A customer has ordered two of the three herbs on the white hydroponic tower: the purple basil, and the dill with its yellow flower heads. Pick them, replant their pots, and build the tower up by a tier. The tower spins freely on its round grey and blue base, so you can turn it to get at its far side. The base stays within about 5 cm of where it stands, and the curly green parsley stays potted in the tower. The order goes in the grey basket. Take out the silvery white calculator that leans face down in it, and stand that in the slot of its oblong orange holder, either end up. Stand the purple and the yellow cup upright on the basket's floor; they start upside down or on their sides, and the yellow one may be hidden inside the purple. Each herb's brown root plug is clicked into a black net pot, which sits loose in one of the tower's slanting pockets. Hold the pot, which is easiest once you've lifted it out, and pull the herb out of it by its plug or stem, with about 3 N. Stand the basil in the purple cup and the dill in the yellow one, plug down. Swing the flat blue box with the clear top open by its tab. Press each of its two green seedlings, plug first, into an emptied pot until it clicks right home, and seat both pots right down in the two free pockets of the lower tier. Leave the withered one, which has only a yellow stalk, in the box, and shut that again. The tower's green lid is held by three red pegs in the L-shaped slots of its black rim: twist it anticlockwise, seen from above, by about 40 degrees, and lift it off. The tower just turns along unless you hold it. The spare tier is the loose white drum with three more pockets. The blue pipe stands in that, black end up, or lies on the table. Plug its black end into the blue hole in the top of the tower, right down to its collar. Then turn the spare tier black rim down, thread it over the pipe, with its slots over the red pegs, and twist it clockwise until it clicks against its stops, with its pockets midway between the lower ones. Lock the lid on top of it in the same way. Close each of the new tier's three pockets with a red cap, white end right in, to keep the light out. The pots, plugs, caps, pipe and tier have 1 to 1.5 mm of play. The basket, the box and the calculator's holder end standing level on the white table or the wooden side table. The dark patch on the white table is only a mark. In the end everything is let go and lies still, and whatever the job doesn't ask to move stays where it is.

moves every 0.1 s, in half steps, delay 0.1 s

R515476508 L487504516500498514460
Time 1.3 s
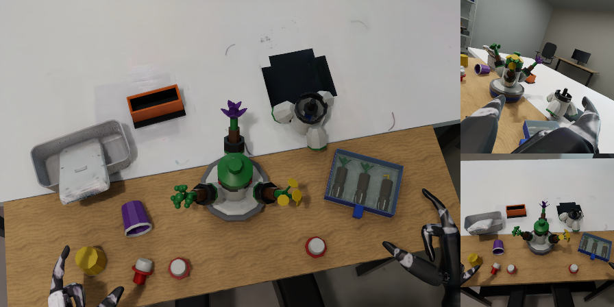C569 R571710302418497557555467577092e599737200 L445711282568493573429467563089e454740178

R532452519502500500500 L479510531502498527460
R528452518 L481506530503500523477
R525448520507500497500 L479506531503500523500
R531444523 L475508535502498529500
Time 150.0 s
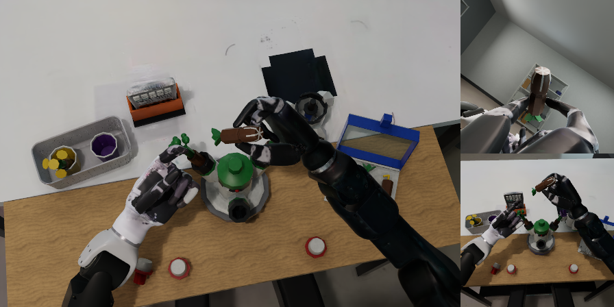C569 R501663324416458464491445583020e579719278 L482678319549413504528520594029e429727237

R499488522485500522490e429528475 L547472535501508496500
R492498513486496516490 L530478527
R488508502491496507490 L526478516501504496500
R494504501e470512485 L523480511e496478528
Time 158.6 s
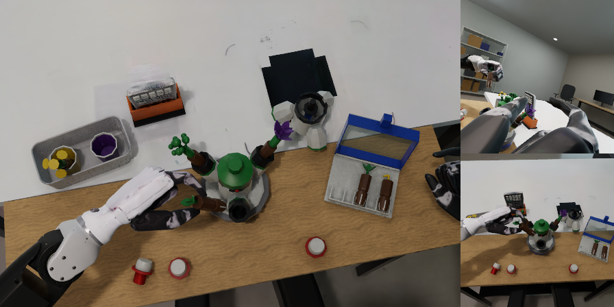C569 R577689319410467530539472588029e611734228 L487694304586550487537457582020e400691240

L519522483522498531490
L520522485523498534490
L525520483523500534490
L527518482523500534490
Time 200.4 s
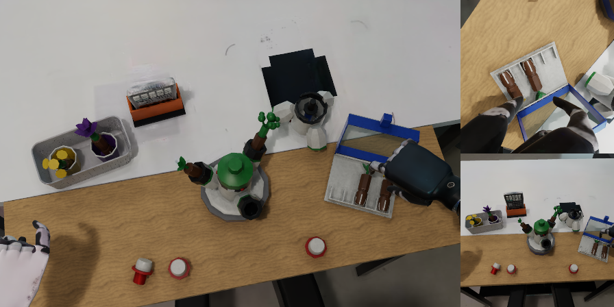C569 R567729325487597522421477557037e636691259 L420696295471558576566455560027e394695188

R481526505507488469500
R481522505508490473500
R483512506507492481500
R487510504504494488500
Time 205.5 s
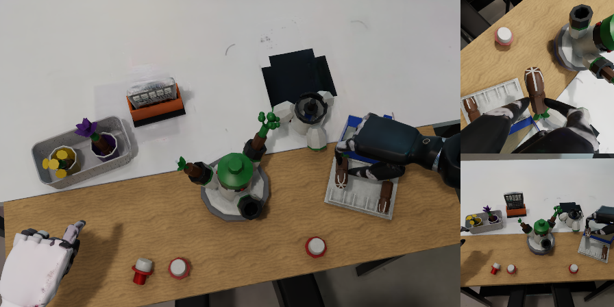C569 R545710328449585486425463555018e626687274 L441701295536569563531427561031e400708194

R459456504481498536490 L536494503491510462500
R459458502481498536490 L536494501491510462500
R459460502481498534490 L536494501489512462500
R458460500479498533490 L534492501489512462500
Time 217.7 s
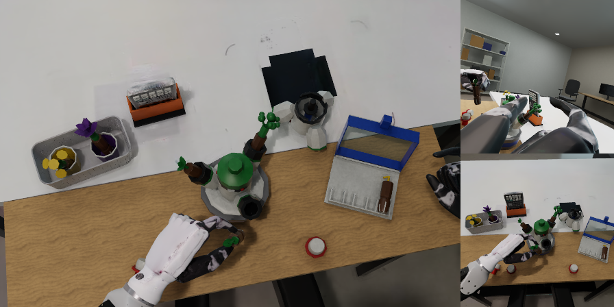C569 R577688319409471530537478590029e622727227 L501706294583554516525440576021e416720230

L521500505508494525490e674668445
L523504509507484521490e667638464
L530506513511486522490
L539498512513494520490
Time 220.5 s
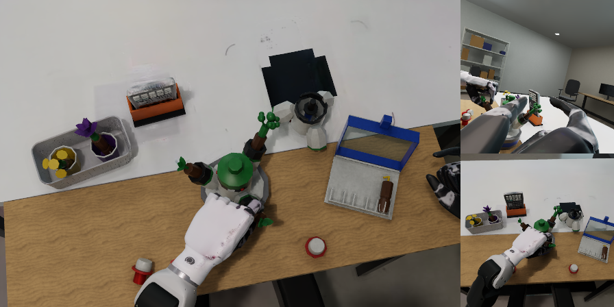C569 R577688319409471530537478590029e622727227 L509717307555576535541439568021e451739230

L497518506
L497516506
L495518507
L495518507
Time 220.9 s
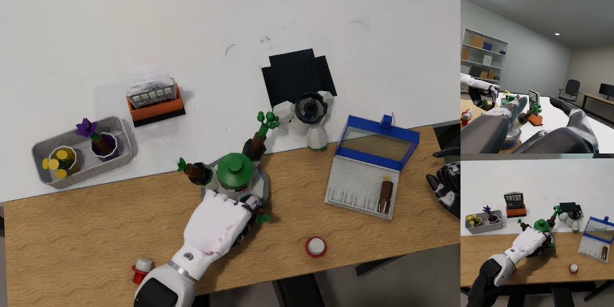C569 R577688319409471530537478590029e622727227 L509718308556575535541439568020e451740229

L495518505
L495518505
L495512503
L493510503
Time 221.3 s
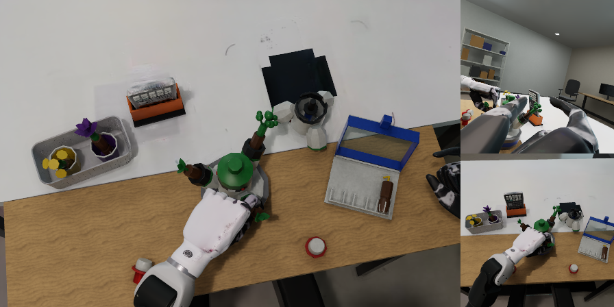C569 R577688319409471530537478590029e622727227 L509720309556575535541438567020e451740229

L494510501
L496510501
L496510501
L496510501
L494510501
L494510501
L496508501
L496508501
L496508501
L496508501
L496508501
L496508501
R500514516500500484519 L498506502
R498526530500500470519 L498502500500500500490
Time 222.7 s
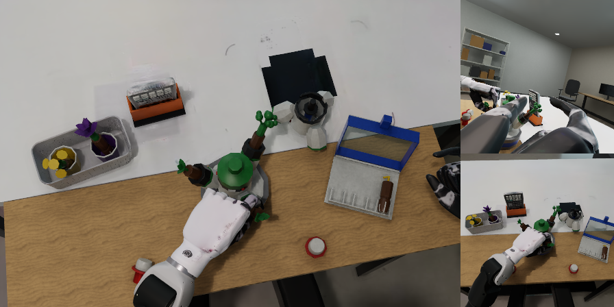C569 R577690319408473530536477590037e623726228 L508720309557575535541438567020e451740228

R500530540502500462511 L498502500500500500517
R498524542502498460500 L498502500500500500517
R498522542502498460500 L481482491500500500513
R498520542504498460500 L469456479500500498500
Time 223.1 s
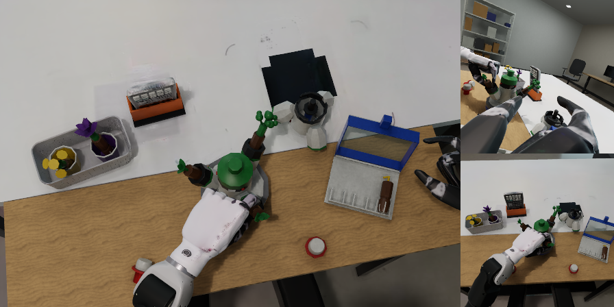C569 R576698327405501530528467590045e627721235 L506720308556576533541440569028e448739228

R500520542504500462500 L451446475503496490500
R500520542501500464500 L443446473504494484500
R500508528502500476500 L456466481502494488500
R500506526502500476500 L450478483500492484500
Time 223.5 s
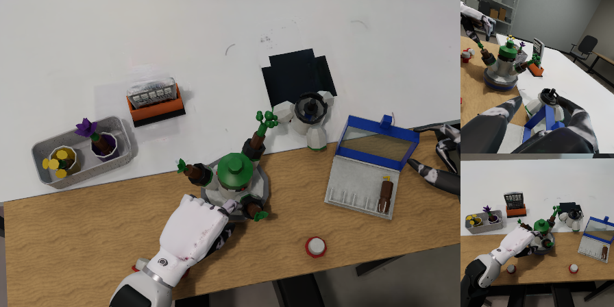C569 R576702333406519530521462590045e629716240 L498713304560572535535437569028e444739224

R498516530502498470500 L443478477502492474500
R500514528502498474500 L442482479501490478500
R500508530504500476500 L440488479499490478500
R499512532502500472500 L437480477500490472500
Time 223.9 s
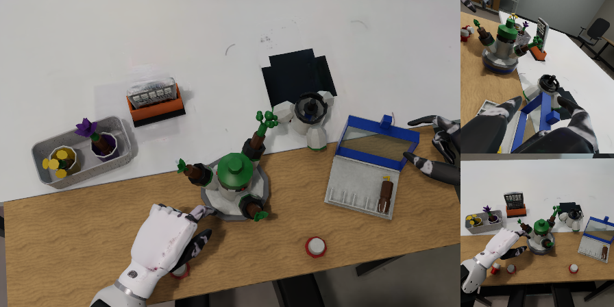C569 R576706338411535530514458590045e631713245 L488710301569562537521434572028e441739216

R498512528502500476500 L438484479500488476500
R500508530502500474500 L438486479500488476500
R499514532502500472500 L435482476500488472500
R500510530502500476500 L438486479501488478500
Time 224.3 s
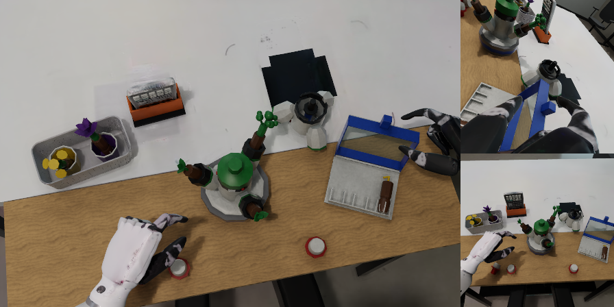C569 R575711343419550529506457590045e631709251 L476707297577548542503432573028e439740207

R500506530502500476500 L438486479499488478500
R499512532502500472500 L435482476500488472500
R500508530504500476500 L438484479500488476500
R500504530503500478500 L438486479500488476500
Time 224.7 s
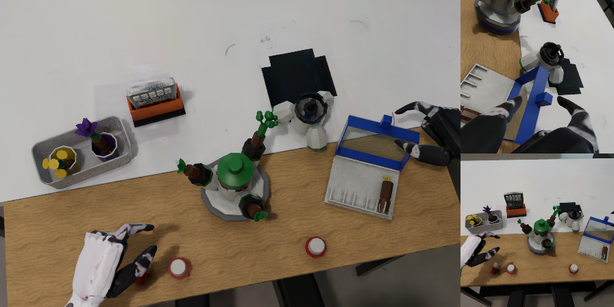C569 R575715348429564530497456590045e630706257 L463704292581534547485435574028e438739199

R500508530502500476500 L435482476500488472500
R498506526501500480500 L440486481500488476500
R499494518501500490500 L438486481499488478500
R501492510 L438482479500490476500
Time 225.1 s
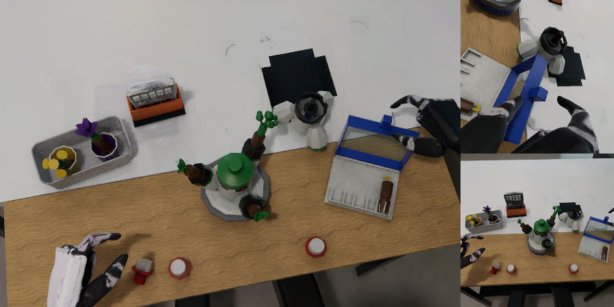C569 R574717351436571529493456590045e629704260 L453702289583522551471439573028e438739194

R501496504 L440484481499488478500
L465490489500492486500
L473490490502494488500
L473488490502494486500
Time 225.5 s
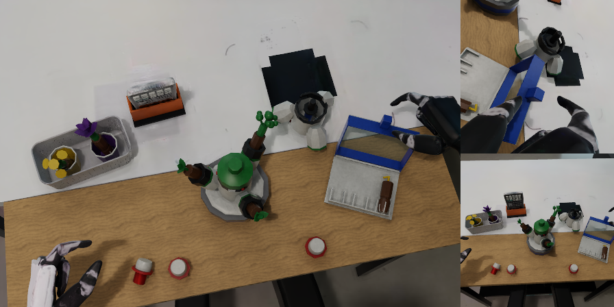C569 R575717352436571530493456590045e629703261 L445700286583513555460443572028e438738190

L469490491500494488500
L477490493499496490500
L481490493501496492500
L485490494503496492500
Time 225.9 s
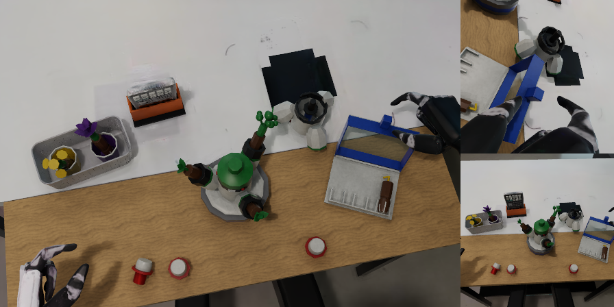C569 R575717352437571530493456590045e629703261 L440699285582508557455447572028e438738189

L485492494501496492500
L485490494501496492500
L485490494501496494500
L490490497
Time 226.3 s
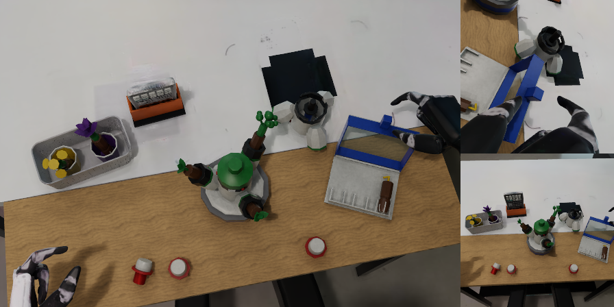C569 R575717352437571530493456590045e629703261 L437698284581504559451450571028e438738188

L496492497
L500492498
L500494498
L500494498
L500492498
L502492498
L502492498
L500492500
L500492500
L502492500
L502492498
L502492498e494496497
L500492500
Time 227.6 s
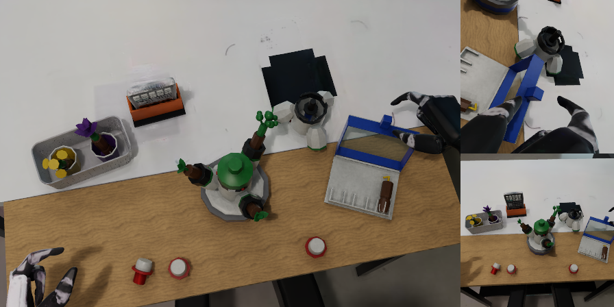C569 R575717352437571530493456590045e629703261 L436698284580504560450450570028e438738187

L502494498
L504494499
L504492499
L504492499
L504492499
R501512496 L502494500
R499524492 L502494500
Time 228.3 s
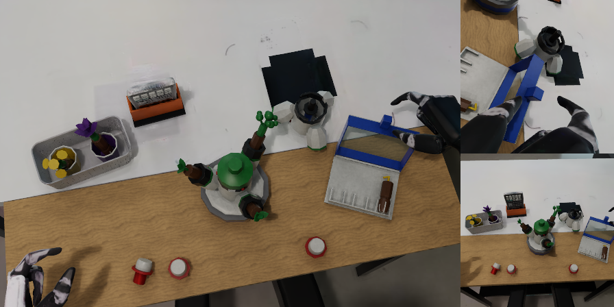C569 R575717352437572530492456589046e629704260 L436698284580504560450450571028e437737187

R496532485 L502494500
R496538483 L504494499
R493530479 L504494499
R490528470 L502494500
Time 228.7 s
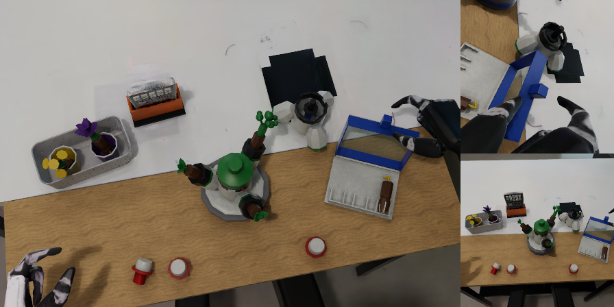C569 R575719351437571533494453588046e629705258 L436698284580504560450450571028e437737187

R486524458 L502494500
R483522449494498499500 L502494500
R481518437494496499500 L502494500
R478516428492496499500 L502494500
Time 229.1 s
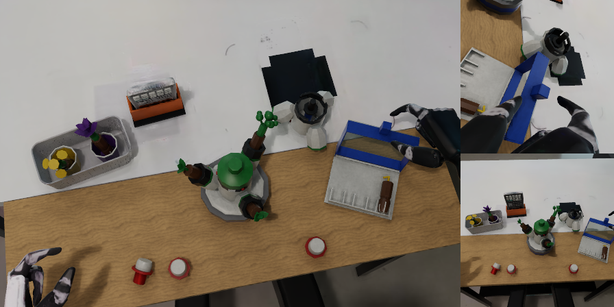C569 R573719344437571532493454588046e631706254 L436698284580504560450450571028e437737187

R483512427 L502494498
R481516420e510524447 L502494498
R482528418e505532440 L502496500
R480538418493500503500 L502496500
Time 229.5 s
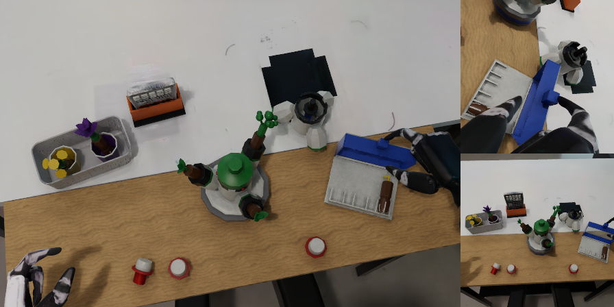C569 R570718332438571533492453588046e633708246 L436698284580504560449450571028e437737187

R479548420493500503500 L502496500
R479556422492498501500
R482566429492500501500
R487566435492502501500e478546430
